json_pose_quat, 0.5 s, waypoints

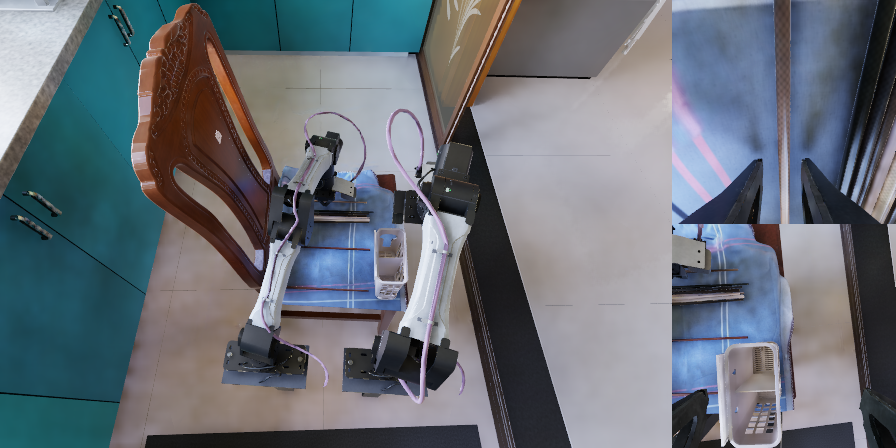R 282 -201 311, 46 -1 -89, -3 -100 0, 90. L 496 36 19, -1 1 -100, -100 4 1, 22. Camera -140 -36 970, 50 3 -87, 6 -100 0
{"right": {"position": [0.282, -0.201, 0.311], "rotation": [0.002, 0.971, -0.013, 0.239], "gripper": 0.090}, "left": {"position": [0.496, 0.036, 0.019], "rotation": [0.003, 0.693, -0.721, -0.007], "gripper": 0.022}}

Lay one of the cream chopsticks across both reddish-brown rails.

{"left": {"position": [0.496, 0.037, 0.020], "rotation": [0.004, 0.693, -0.720, -0.009], "gripper": 0.000}}
